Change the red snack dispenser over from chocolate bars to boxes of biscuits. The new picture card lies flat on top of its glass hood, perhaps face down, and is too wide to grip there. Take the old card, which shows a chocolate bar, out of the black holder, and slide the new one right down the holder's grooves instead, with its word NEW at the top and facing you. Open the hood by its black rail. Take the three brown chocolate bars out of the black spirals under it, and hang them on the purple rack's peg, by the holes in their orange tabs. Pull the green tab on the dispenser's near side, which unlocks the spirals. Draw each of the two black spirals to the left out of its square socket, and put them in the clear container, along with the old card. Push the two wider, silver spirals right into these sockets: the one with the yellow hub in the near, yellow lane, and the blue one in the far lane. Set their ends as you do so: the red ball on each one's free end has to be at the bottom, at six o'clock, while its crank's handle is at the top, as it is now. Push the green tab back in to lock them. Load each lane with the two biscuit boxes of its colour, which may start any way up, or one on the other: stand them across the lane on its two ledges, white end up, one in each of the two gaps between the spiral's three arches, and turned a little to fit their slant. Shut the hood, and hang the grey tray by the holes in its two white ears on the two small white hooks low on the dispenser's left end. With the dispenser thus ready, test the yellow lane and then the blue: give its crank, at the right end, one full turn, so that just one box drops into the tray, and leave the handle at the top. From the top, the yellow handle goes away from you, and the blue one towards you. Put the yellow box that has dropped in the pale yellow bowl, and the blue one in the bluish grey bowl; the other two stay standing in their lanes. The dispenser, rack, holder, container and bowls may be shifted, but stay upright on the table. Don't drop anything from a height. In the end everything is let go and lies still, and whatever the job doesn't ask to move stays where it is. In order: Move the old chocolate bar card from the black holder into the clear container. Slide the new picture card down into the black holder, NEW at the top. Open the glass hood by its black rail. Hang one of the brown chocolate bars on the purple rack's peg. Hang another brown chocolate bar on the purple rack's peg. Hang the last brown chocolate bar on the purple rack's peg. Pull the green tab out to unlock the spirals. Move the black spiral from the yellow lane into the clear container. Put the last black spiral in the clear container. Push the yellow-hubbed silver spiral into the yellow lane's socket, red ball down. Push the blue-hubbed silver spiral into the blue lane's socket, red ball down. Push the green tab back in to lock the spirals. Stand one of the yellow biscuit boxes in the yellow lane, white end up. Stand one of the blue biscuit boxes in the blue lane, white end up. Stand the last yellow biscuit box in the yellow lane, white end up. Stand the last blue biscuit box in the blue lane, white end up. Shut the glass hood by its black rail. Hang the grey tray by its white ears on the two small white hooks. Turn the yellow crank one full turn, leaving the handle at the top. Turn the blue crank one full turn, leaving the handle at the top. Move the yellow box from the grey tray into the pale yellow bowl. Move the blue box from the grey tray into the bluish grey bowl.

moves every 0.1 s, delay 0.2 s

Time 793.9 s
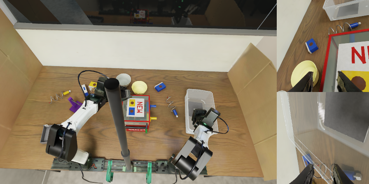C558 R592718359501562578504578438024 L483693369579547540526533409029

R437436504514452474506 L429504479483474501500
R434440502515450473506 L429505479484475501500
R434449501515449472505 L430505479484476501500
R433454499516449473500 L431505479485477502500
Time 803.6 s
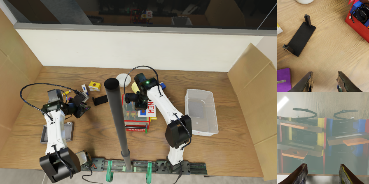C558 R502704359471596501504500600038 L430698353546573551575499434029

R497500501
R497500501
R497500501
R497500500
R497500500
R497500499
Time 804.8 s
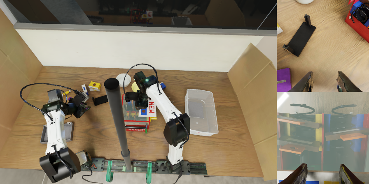C558 R503700360476597500505502600038 L430698353546573551575499434029

R502480497508496507500
R508483496512494509500
R514483493516492511500
R519481491519490511500
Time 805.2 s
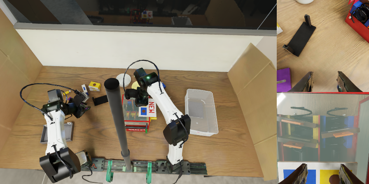C558 R503697362473596506504495600038 L430698353546573551575499434029

R519482490520488512500
R518485489520486512500
R518487489520485512500
R517488488521483512500
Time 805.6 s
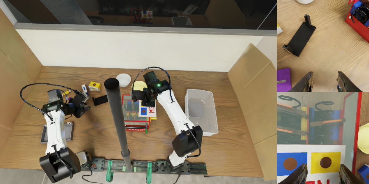C558 R512693363465590526500473596038 L430698353546573551575499434029

R517487488523482513500
R517487488525481513500
R517488487527479514500
R516489486529477514500
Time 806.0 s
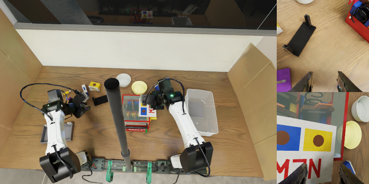C558 R524691364455576546495447584038 L430698353546573551575499434029

R516490486532475515496
R514491485535474516500
R509492483534474516500
R503491481531474517500
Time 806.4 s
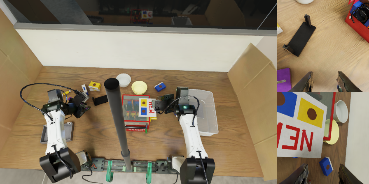C558 R535691365444557560492424565035 L430698353546573551575499434029

R499491481528475517500
R499493481525477518500
R496500481523478515500
R495503481523480512500
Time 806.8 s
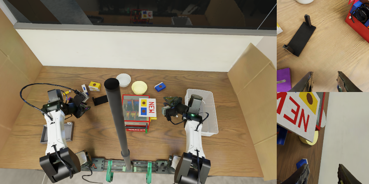C558 R542691365430531564494408538035 L430698353546573551575499434029

R493503481520482509495
R493506480513484508495
R491506481507486508500
R491506483505488508500
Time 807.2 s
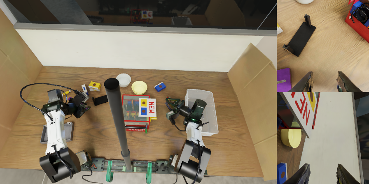C558 R544693364421512561494401512031 L430698353546573551575499434029

R490508484502490508500
R490512484497491509500
R489515485494492509500
R488517486492492508500
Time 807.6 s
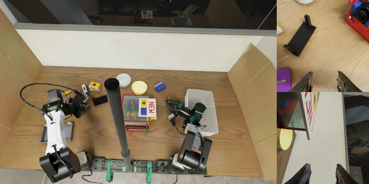C558 R544694363418502557494400496031 L430698353546573551575499434029

R484518488491493507500
R480517490493493505500
R475511494495494504500
R475506498496495503500
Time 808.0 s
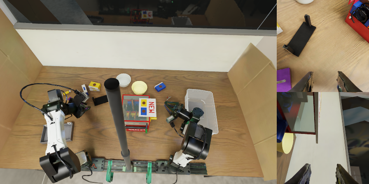C558 R542700362416499555499400498031 L430698353546573551575499434029

R482501498497497502500
R489500496
R494499495
R494499494
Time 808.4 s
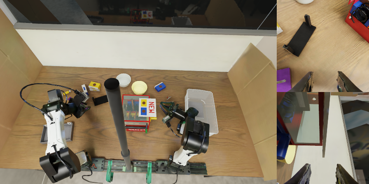C558 R537701363415499553502400501031 L430698353546573551575499434029

R493499493499497500500
R493499493499497500500
R494497493501497500500
R496496493502498499500
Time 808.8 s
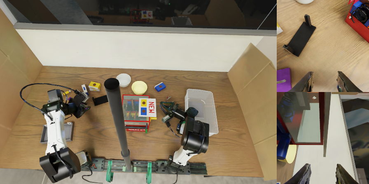C558 R537702363415500553503400504031 L430698353546573551575499434029

R497496495
R498497496
R499499498
R499501498
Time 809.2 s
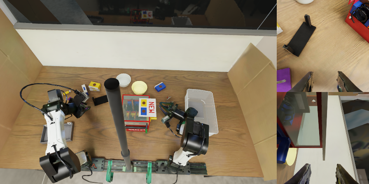C558 R536701362415499553502400502031 L430698353546573551575499434029

hold
hold
hold
hold
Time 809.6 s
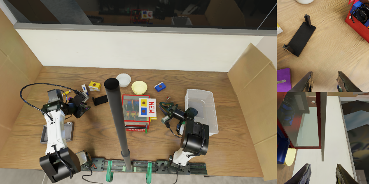C558 R536701362415500552502400502031 L430698353546573551575499434029

hold
R495500503
R490500506
R486499510
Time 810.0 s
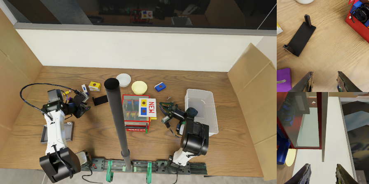C558 R535701362414500551502400502031 L430698353546573551575499434029

R487499514
R494498514501504500500
R497498516501505500500
R497498517501504500500
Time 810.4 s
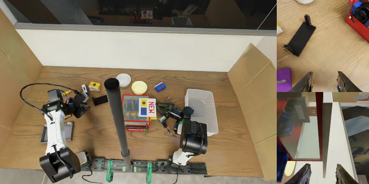C558 R529702362412500548502400503031 L430698353546573551575499434029

R495498517501504500500
R498499516501504500500
R498499516501504501500
R498499517501504501500
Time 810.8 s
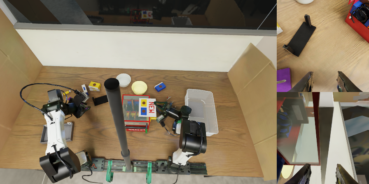C558 R526701363413500549501400502031 L430698353546573551575499434029

R497499517500504501500
R497498516499504501500
R499498515499504501500
R502498513499504501500
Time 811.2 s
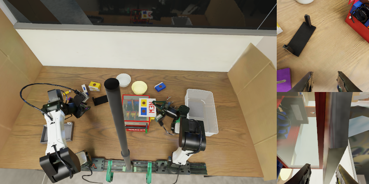C558 R524701365413499549501400501031 L430698353546573551575499434029

R503499513499504501500
R504499512499503501500
R503499511499503501500
R503499511
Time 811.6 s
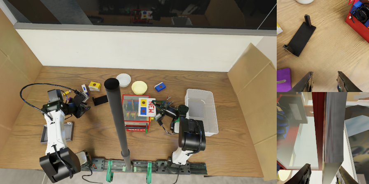C558 R524701366413499550501400501031 L430698353546573551575499434029

R503500509
R502500506
R501500503
hold
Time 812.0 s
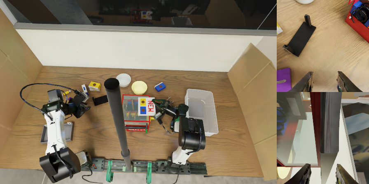C558 R525701368414499551502400502031 L430698353546573551575499434029

hold
hold
hold
R500499493
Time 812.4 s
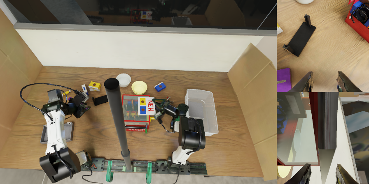C558 R525701368415499552502400502031 L430698353546573551575499434029

R500499487
R500500480
R500499474
R500497479
R500497481
R501498481
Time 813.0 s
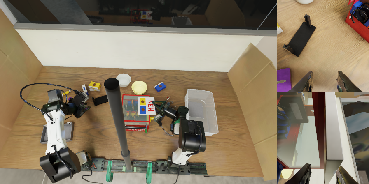C558 R524702364415500552502400503031 L430698353546573551575499434029

R501499480
R501498483
R501499484
R501499484
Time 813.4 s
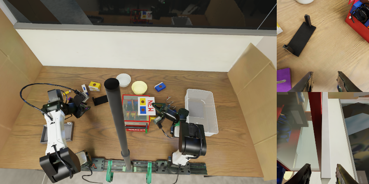C558 R524701360415499552502400503031 L430698353546573551575499434029

R502499483
R501499483
R501499484
R501499487
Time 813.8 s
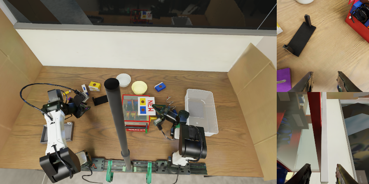C558 R524701358415499553502400503031 L430698353546573551575499434029

R501499489
R500500490
R500500490
R500500490
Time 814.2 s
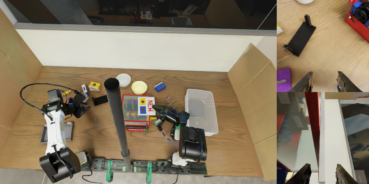C558 R524701357415499553502400502031 L430698353546573551575499434029

R500500490
R500500493
R500500496
R500500498
hold
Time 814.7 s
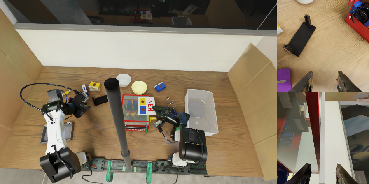C558 R524701355414499552502400502031 L430698353546573551575499434029

hold
hold
hold
R500500500501501499469
R500500500501500499469
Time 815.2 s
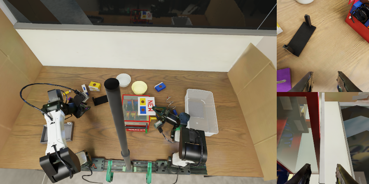C558 R524701355414499552502400502031 L430698353546573551575499434029

R501501501501500499491
R501501501
hold
hold
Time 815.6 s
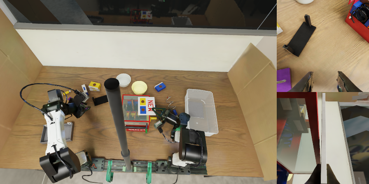C558 R524701354414499552502400502004 L430698353546573551575499434029

R500491501
R500481501
R499470501501500500496
R499462503503500500496
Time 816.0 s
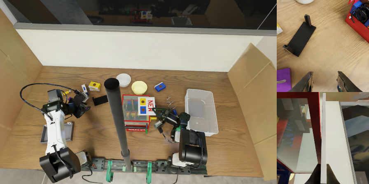C558 R524700354414501552502400506004 L430698353546573551575499434029

R495464506500501502496
R491470509496501505496
R485474512486502509496
R481473515477503513496
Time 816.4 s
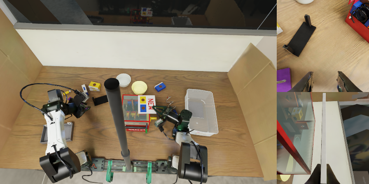C558 R523692354414501551503400507004 L430698353546573551575499434029

R477466519469506517496
R475461523462508520496
R475461526456510523496
R476461527453512525496
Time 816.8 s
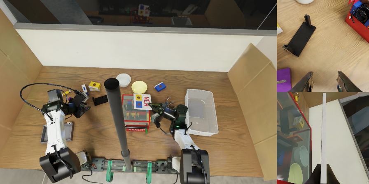C558 R516687358414506550516410540004 L430698353546573551575499434029

R478464527451513526496 L503498503498497497500
R479467528449514526496 L507495505496493495500
R481473529448515526496 L512490512492485490500
R482477528448516526496 L517485516489478486500
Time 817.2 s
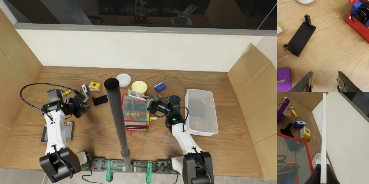C558 R508679366417514553539445574004 L431698353547572551576497435029

R484480527448517526496 L521480521484469481505
R485481526449518526496 L523478523480462477505
R487483526449519526496 L524477526477457473505
R487485526449520526496 L524478528475453472500
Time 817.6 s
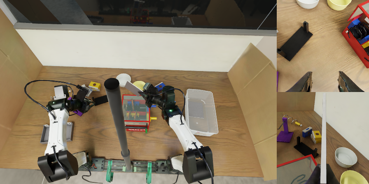C558 R504678374421526556559508580005 L441691360546572552587475457035

R487487526450521525496 L524478530474450471505
R487488525451522524496 L525477531473448470500
R488490525452524523496 L523476531474448470500
R488491525453525522496 L522477530474448471500
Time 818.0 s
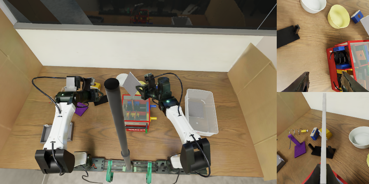C558 R501679380425537554565553554004 L452684368544573552587450497040

R488493525454527521496 L520480527476451473505
R487494526454529520496 L519481527478454475505
R487495525456530519496 L516483524480458478500
R487495525458531518496 L515484523482461480500
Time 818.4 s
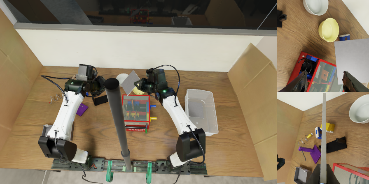C558 R499681385430551550560580502004 L463676376541576551562436546044

R487497524462531516496 L513486521484465482500
R487497524465530514496 L512487519486467483500
R487498522468529512496 L511489517487470485500
R486499521471528511496 L511490516488473487500
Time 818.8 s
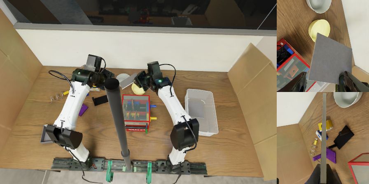C558 R496682389437563545541577451004 L470670383539578549530439573044

R486499519475527510496 L510494516491477489500
R486499518477526508496 L508499515492480491500
R488499515482522506496 L506508513494486495500
R489499514486519505496 L505514513496490498500
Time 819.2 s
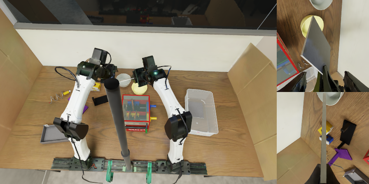C558 R493683393442571540518559422004 L475667388538579549506445583044

R492499510492513504496 L503513510498494500500
R493498508497508502496 L500512505498495501500
R494498505499505501496 L498512502497496502500
R494498504500503501496 L497512501497497502500
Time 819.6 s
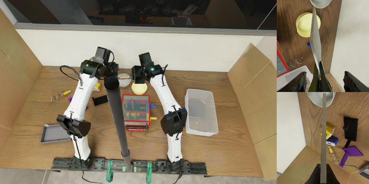C558 R491684395445573540504550413004 L477667391538577551499445584044

R494499503 L498510501497498502500
R494499503 L498510501497498502500
R495499503 L498509501498498502500
R497499503 L499508500498498502500
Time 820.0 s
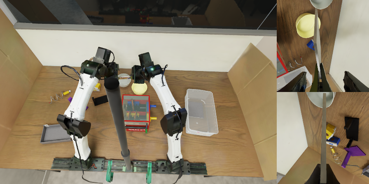C558 R490683396445573541502550413004 L476669391536578551498446584044

R499499502 L499506500
hold
hold
hold
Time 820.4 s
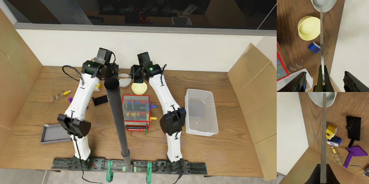C558 R490683396445573541501550413004 L476670391534580550498448585044

hold
L499502501499501498500
L498503502499502497500
L497505502499502495500
L497505503499502494500
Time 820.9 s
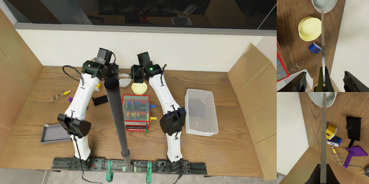C558 R490683396445573541501550413004 L476671391535580549498448586044

L499506503499502495500
L503503504501502496500
L506505505501502497500
L506508506501502498500
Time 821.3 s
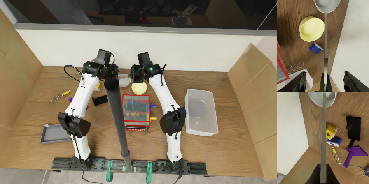C558 R490683396445573541501550413004 L476675393537580548496450586044

L505504504
L504506503
L505506504
L505508504
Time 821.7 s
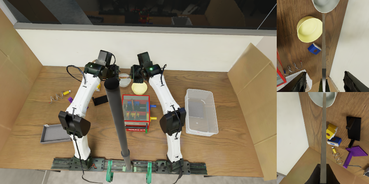C558 R490683396445573541501550413004 L477678396538579549496449586044

L505506503
L506506503
L506505503
L507507504
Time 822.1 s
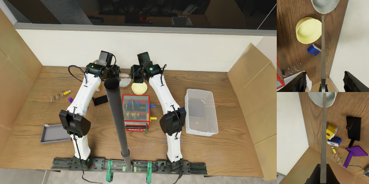C558 R490683396445573541501550413004 L477680397538579549496449586044

L506507503
L505505502
L504503500
L503500500
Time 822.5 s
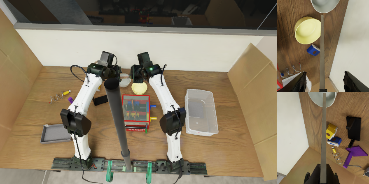C558 R490683396445573541501550413004 L478682398538579548496449586044

L503500500
L503499500
L503499500
L503499500
L503499500
L502499500
hold
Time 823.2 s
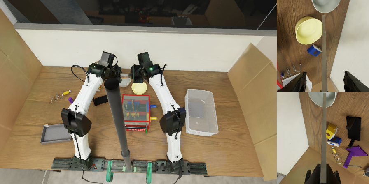C558 R490683396445573541501550413004 L479682398538579548497449586044

hold
hold
L500499500500500499460
L500499500500500499460
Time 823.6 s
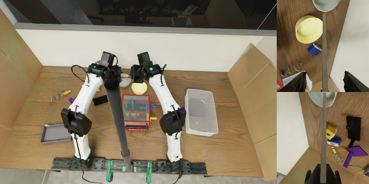C558 R490683396445573541501550413004 L479682398539579548497449586032

L500499500500500500480
hold
hold
hold
